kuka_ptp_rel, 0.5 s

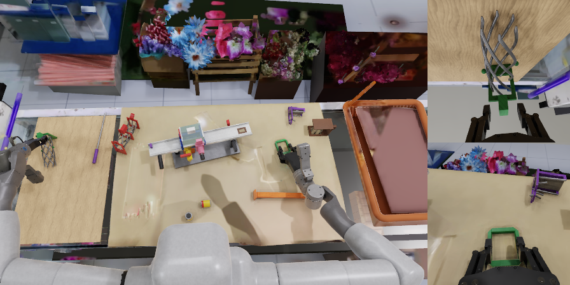R joints 41 89 -78 -112 79 -11 -14, 485 -346 33, 91 19 -38, 21 -98 2, 36. L joints -121 80 130 -66 84 -42 3, 526 641 106, 65 16 -74, -23 97 1, 41. Camera 41 -40 1125, 40 -1 -92, -3 -100 -1

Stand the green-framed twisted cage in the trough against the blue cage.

L: PTP_REL {A1 1.41, A2 -1.40, A3 0.38, A4 1.54, A5 -0.99, A6 1.26, A7 0.59}
